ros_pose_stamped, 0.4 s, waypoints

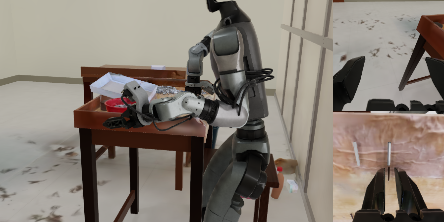R 140 -203 12, -1 0 -100, -5 100 0, 11. L 287 214 84, 92 -24 -30, -24 -97 4, 82. Camera -68 1071 367, 23 -93 -27, -97 -24 1
right_pose: {position: {x: 0.1396, y: -0.2033, z: 0.0124}, orientation: {x: 0.026, y: -1.000, z: -0.002, w: 0.005}}
right_gripper: {position: 0.0111}
left_pose: {position: {x: 0.2866, y: 0.2143, z: 0.0836}, orientation: {x: 0.801, y: -0.086, z: 0.585, w: 0.089}}
left_gripper: {position: 0.0817}

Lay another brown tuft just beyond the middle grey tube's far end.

right_pose: {position: {x: 0.1401, y: -0.2054, z: 0.0172}, orientation: {x: 0.026, y: -1.000, z: 0.000, w: 0.008}}
right_gripper: {position: 0.0173}
left_gripper: {position: 0.0818}
